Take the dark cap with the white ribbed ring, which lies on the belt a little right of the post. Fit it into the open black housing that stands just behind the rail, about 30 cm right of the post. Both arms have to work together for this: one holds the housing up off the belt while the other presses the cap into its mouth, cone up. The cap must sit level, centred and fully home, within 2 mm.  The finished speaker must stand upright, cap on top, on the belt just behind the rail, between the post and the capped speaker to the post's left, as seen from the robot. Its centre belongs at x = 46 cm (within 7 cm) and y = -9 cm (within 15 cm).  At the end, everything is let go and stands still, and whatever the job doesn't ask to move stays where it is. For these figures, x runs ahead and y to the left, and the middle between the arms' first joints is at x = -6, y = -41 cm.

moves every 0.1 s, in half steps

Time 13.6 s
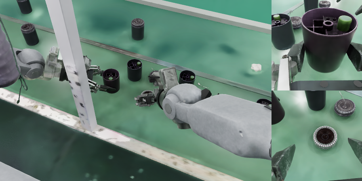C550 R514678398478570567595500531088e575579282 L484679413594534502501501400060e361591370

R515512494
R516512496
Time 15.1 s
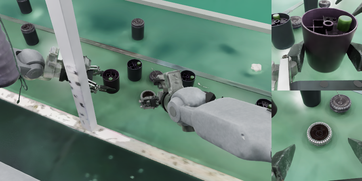C550 R518682399478571567595500531088e575580282 L484679413594535501501500400060e361591370

R486538536
R484544545
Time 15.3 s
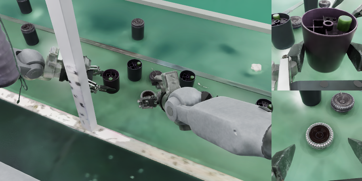C550 R517685401478571567595500531088e574582285 L484679413594535501501500400060e361591370

R485542543
R486536536
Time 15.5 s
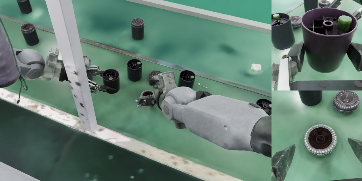C550 R515691406478571567595500531088e571585291 L484679413594535501501500400060e361591370

R489528532
R488526530
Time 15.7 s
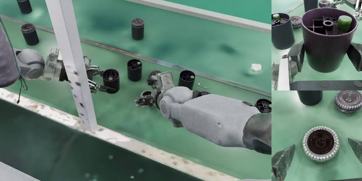C550 R514693409478571567595500531088e569587294 L484679413594535501501500400060e361591370

R492514518500500500460
R497504508500500500460
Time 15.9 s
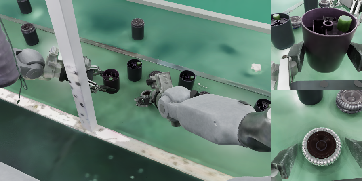C550 R514695410478571567595500531080e568588295 L484679413594535501501500400060e361591370

R499496503501500502469
R499496503501500502487
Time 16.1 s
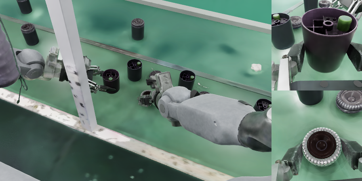C550 R514695410478571567595500532061e568588295 L484679413594535501501500400060e361591370

R499496503500502500488
R499496503500502500488
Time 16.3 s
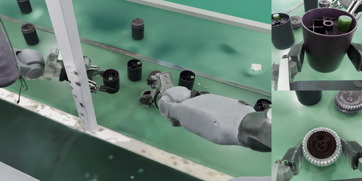C550 R514695411478571567595500531061e568588295 L484679413594535501501500400060e361591370

R496476501
R496456501
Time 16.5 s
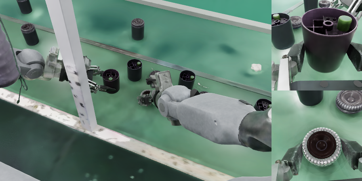C550 R513693410478571567595500531061e568587295 L484679413594535501501500400060e361591370

R493424503
R487406499
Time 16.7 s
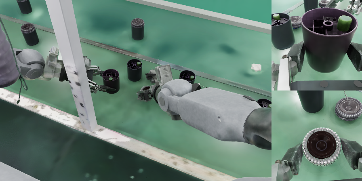C550 R513686410478572566595501531061e569584293 L484679413594535501501500400060e361591370

R463402493
R443408486
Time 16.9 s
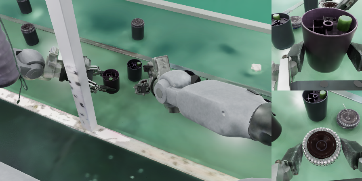C550 R511679410479571567595500530061e570580292 L484679413594535501501500400060e361591370

R427420480
R426426478
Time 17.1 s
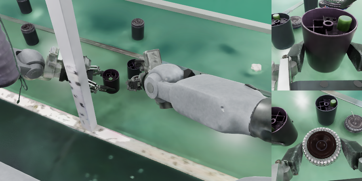C550 R504671408479571567595500530061e570577291 L484679413594535501501500400060e361591370

R439442483
R452454487
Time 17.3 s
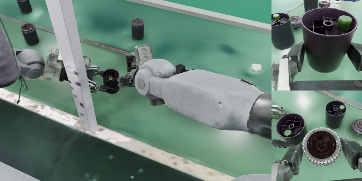C550 R497664405478571567595501530061e569574292 L484679413594535501501500400060e361591370

R477476492
R490490497
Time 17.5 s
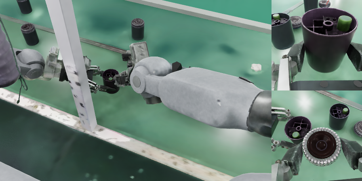C550 R495662405478571567595500531061e569573292 L484679413594535501501500400060e361591370

hold
hold
R483502511
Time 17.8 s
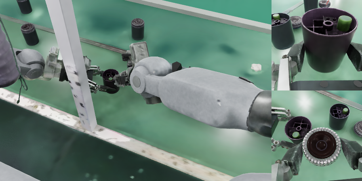C550 R494662405478571567595500531061e568574293 L484679413594535501501500400060e361591370

R466502522
R447502534
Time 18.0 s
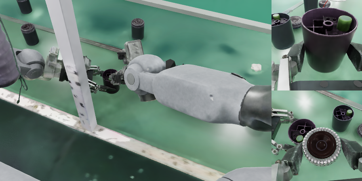C550 R490662407478571567595500531061e566574296 L484679413594535501501500400060e361591370

R446502537
R456502530
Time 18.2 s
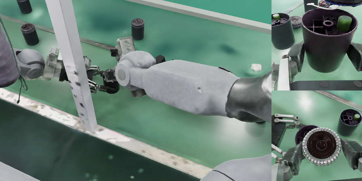C550 R485663411478571567595500531061e562574301 L484679413594535501501500400060e361591370

R465504525
R472506522
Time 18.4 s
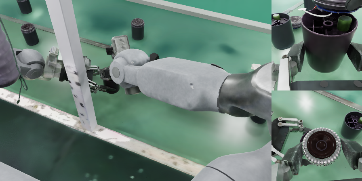C550 R482663413478571567595500531061e560575304 L484679413594535501501500400060e361591370

R473508517
R483506511
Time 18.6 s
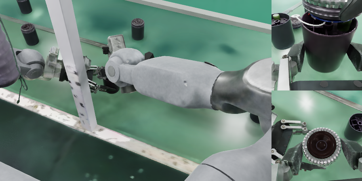C550 R480664414478571567595500531061e558576306 L484679413594535501501500400060e361591370

R493510505
R501514502
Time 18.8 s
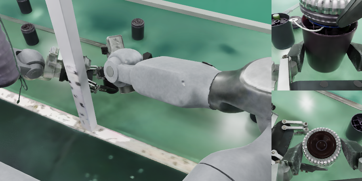C550 R479665415478571567595500531061e558576307 L484679413594535501501500400060e361591370

R502514499
R503514497
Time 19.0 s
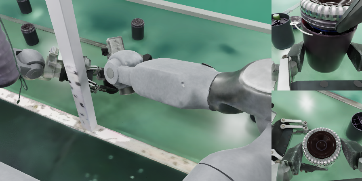C550 R479666415478571567595500531061e558577307 L484679413594535501501500400060e361591370

R504516499
R503518497
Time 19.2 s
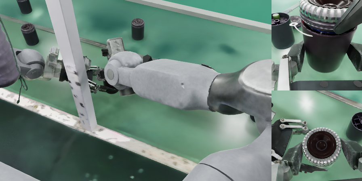C550 R479666415478570568595500531061e558578307 L484679413594535501501500400060e361591370

R503522497
R502518495
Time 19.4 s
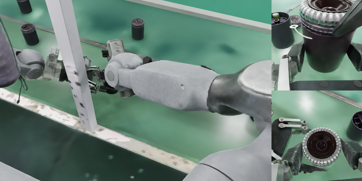C550 R479667415478570568595500531061e558578307 L484679413594535501501500400060e361592370

R502512495
R503508497 L503496501
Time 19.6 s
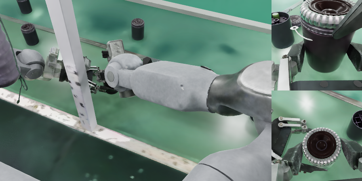C550 R479668415478570568595500531061e558578307 L484679413594535501501500400060e361592370

R503508497
R503508497
R503508497
R503508497
R503506497
R503506497
R503506497
R503504497
R504504499
R504504499
R501504497
R501504497
R503504497
R504504499
R502504499500500500528
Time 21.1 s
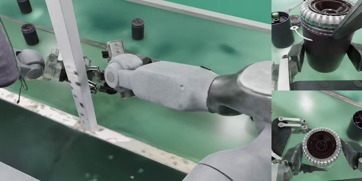C550 R479668415478570568595500531063e558579307 L484679413594535501501500400060e361591370

R502502499500500500528
R501498502500500500522 L497506499
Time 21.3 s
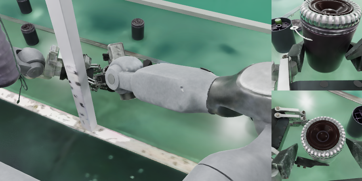C550 R480670414478571567595500531083e558579307 L485677413594533502501501400060e361591370

R497484508503500501508 L494516496
R500468496 L494516496
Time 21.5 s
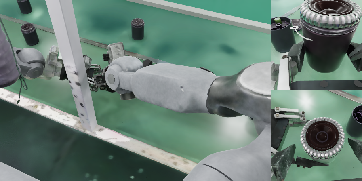C550 R480670413479572566595500531087e558579307 L485677413594534502501501400060e361591370

R504454483 L495512498
R514438471 L495508498
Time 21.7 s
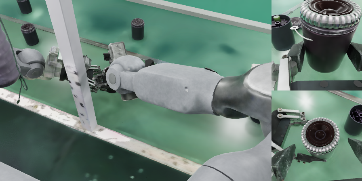C550 R481667410479572566595500530087e560577304 L484678413594534501501501400060e361591370

R521432466 L497504499
R517438474
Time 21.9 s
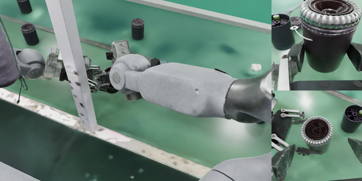C550 R484662406479572566595500530087e563574300 L484679413594534501501500400060e361591370

R526440479 L484502502500496500490
R537438479 L469502504500494500490
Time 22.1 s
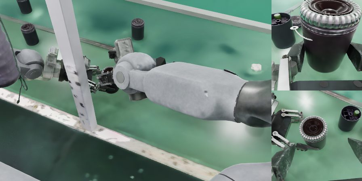C550 R487658403478572566595500531087e566572295 L482679413594535503503500400060e360591369

R537444485 L469502504
R524452490 L459498506499492498490
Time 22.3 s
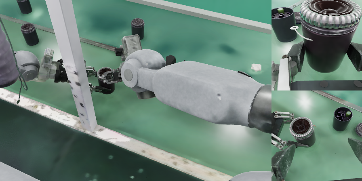C550 R491655401479572567595500530087e569570291 L479680413594535505505500400060e357591368

R516460491 L441496509499488498490
R516462496 L435502509500488500490
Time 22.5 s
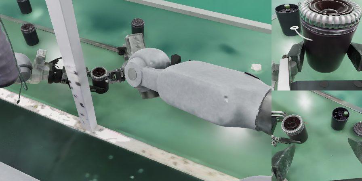C550 R493652400479572566595500530087e570569288 L472680414593535509509500400060e353591365

R507472501e501476487 L439500509502488499490
R500480504e495476498 L436496508502488499490
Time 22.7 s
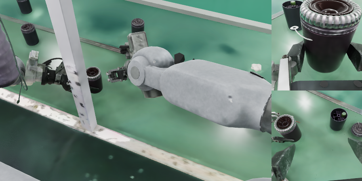C550 R494651400478571567595500530087e570567287 L466681415593535513513500401060e348590362

R498486505 L430498509500488500490
R495486504 L433498510500488500490
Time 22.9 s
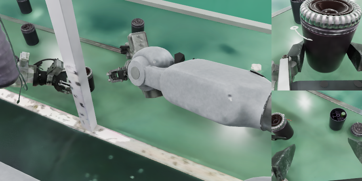C550 R494651400479571567595500530087e570566287 L458681416592535517518500402060e343590359

R493486505 L433498510501486497490
R494486507 L431500510501486497490
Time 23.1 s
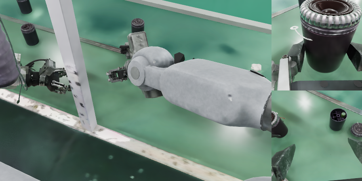C550 R494651400479571567595500530087e570566287 L451681417591534521523500403060e339589355

R496488506 L430506509500488500490
R495490504 L433510510500488500490
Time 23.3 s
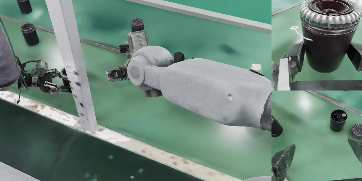C550 R494650400478571567595500531087e570566287 L444682418590535525527500404060e336589352

R497494503e494486502 L445508507500490500490
Re494486502 L467528504500494500490
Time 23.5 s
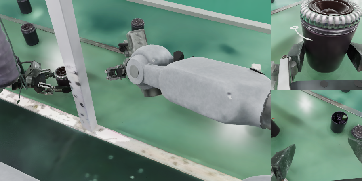C550 R493649400478570568595500531087e569565287 L439683419590534528530500405060e334590350

L486544501
R502502499 L494542500
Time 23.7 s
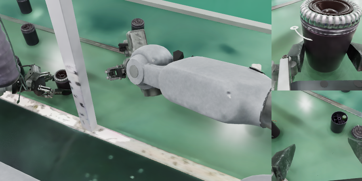C550 R493649400478570568595500531087e569564287 L438688419590534528530500405060e336591352

L494528502
L499512503500498500529
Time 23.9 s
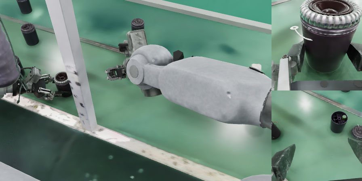C550 R493649400478570568595500531087e569564287 L438690419589535529530500405062e337592353

L501506502500498500529
L501500502500500500524
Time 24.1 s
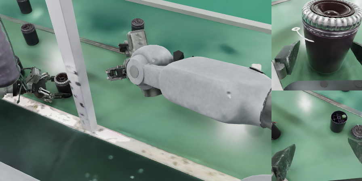C550 R493649400478571567595500531087e569564287 L438690419589535529531500405083e337592353

L502502499500500500509
L485486495
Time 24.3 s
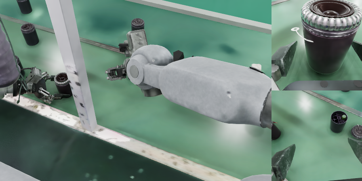C550 R493649400478570568595500531087e569564287 L438690419589535529531500405088e336592352

L468470489
Re494488502 L456456487
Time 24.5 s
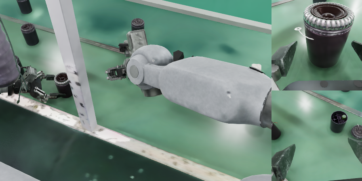C550 R493649400478570568595500531087e569564287 L433687418589535529531500405088e333591349

Re494488502 L461456488
L468460489
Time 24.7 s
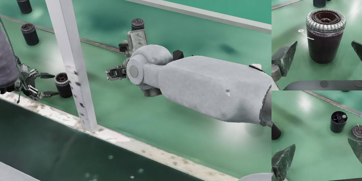C550 R493649400478570568595500531087e568563287 L430684417589535529531500405088e329589345

L475468493
L483476494
